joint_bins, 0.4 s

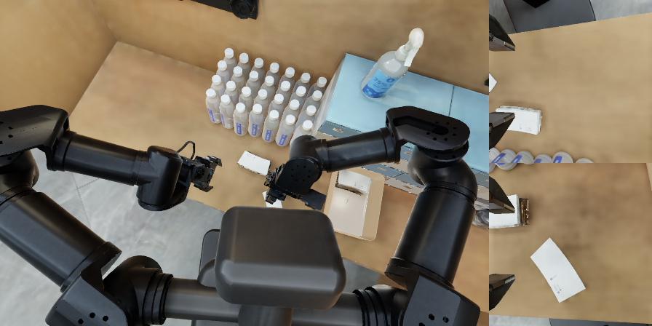R joints -90 -27 114 -120 60 -53 47, 276 -52 117, 14 7 -99, -93 34 -11, 72. L joints -113 55 -135 -147 -137 -51 15, 291 154 163, 14 -22 -96, 93 -31 21, 72. Camera 111 37 962, 28 2 -96, 8 -100 0

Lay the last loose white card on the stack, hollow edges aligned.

173 113 121 135 104 190 164 175 128 128 128 128 128 128 128 174
